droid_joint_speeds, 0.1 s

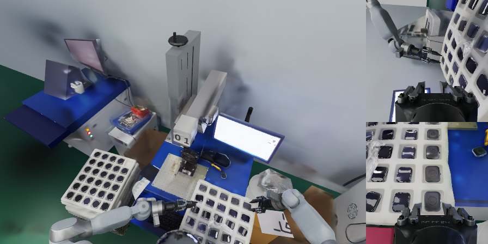R joints 4 10 -68 86 35 -4 -55, 412 -396 60, 18 49 -86, 95 -32 1, 45. L joints 27 -29 52 -111 43 -16 -13, 366 -53 175, 21 -96 -17, -3 17 -98, 32. Camera -40 -18 1295, 68 4 -73, 5 -100 -1

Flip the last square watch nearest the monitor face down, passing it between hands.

[0.19, -0.20, 0.12, 0.08, -0.01, -0.09, -0.31, 0.41, 0.00, 0.00, 0.00, 0.00, 0.00, 0.00, 0.00, 0.67]
